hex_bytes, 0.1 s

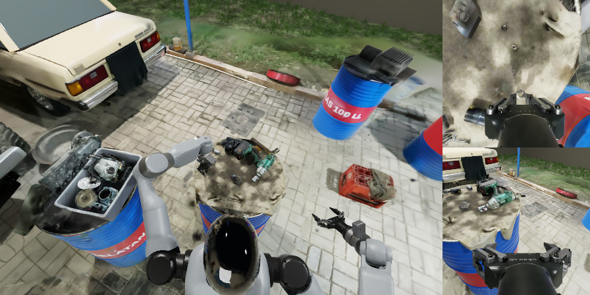R 521 1015 388, -24 57 78, 95 -3 31, 102. L -93 1149 676, -1 100 -1, -68 -1 -73, 19. Camera 1173, 1 79 62, 100 -1 0

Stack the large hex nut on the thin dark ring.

80080080080080080000087F79F7A48187FB7D8DF8
